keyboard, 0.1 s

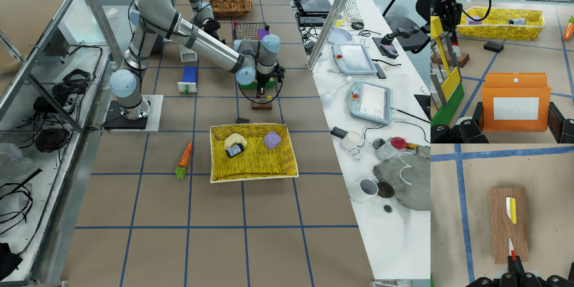R 232 893 810, 0 100 -5, -6 -5 -100, 3. L 9 846 1048, 22 42 -88, -97 0 -25, 66. Camera 979, 0 87 50, 100 0 0

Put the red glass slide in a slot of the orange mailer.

R> r17 w5 x3 L> x40
